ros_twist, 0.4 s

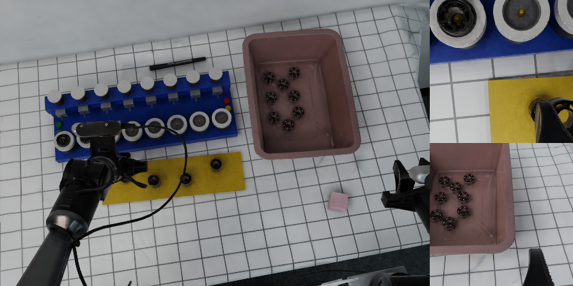R 209 -330 234, 82 -12 -56, -13 -99 1, 37. L 363 191 97, 36 -6 -93, -17 -99 0, 24. Camera 99 40 953, 29 -6 -95, -21 -98 0

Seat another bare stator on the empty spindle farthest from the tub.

right_twist: {linear: {x: 0.000, y: 0.000, z: 0.000}, angular: {x: 0.00, y: 0.00, z: 0.00}}
right_gripper: {position: 0.038}
left_twist: {linear: {x: 0.169, y: 0.024, z: -0.007}, angular: {x: -0.01, y: -0.01, z: -0.02}}
left_gripper: {position: 0.014}
